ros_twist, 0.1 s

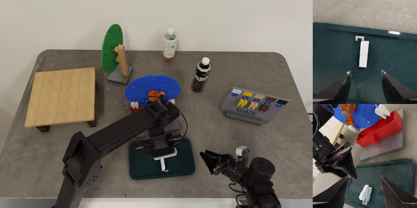R 211 -179 154, 63 72 -30, 35 -61 -71, 41. L 231 -21 86, -31 -12 -94, -22 97 -5, 38. Camera 1 3 873, 50 -1 -87, 0 -100 1

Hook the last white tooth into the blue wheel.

right_twist: {linear: {x: 0.000, y: 0.000, z: 0.000}, angular: {x: 0.00, y: 0.00, z: 0.00}}
right_gripper: {position: 0.042}
left_twist: {linear: {x: 0.013, y: -0.019, z: -0.027}, angular: {x: 0.10, y: 0.01, z: -0.04}}
left_gripper: {position: 0.038}
